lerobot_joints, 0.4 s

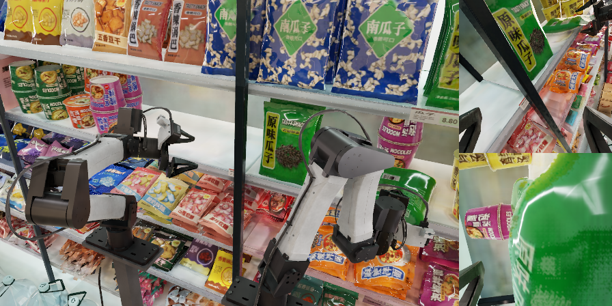R joints -44 110 24 79 -36 85, 353 -412 23, 98 -13 -12, -12 2 -99, 98. L joints 17 35 22 -17 63 49, 222 122 131, 64 -73 -22, -75 -54 -38, 97. Camera -536 -372 605, 79 39 -47, 44 -90 0
{"right_j1.pos": -43.7, "right_j2.pos": 110.5, "right_j3.pos": 23.7, "right_j4.pos": 78.6, "right_j5.pos": -35.7, "right_j6.pos": 85.4, "right_grip.pos": 100, "left_j1.pos": 17.3, "left_j2.pos": 34.5, "left_j3.pos": 22.4, "left_j4.pos": -16.9, "left_j5.pos": 63.4, "left_j6.pos": 49.4, "left_grip.pos": 99}

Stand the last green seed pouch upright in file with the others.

{"right_j1.pos": -43.3, "right_j2.pos": 112.3, "right_j3.pos": 23.4, "right_j4.pos": 82.0, "right_j5.pos": -35.0, "right_j6.pos": 86.6, "right_grip.pos": 100, "left_j1.pos": 17.3, "left_j2.pos": 34.5, "left_j3.pos": 22.4, "left_j4.pos": -16.9, "left_j5.pos": 63.4, "left_j6.pos": 49.4, "left_grip.pos": 100}
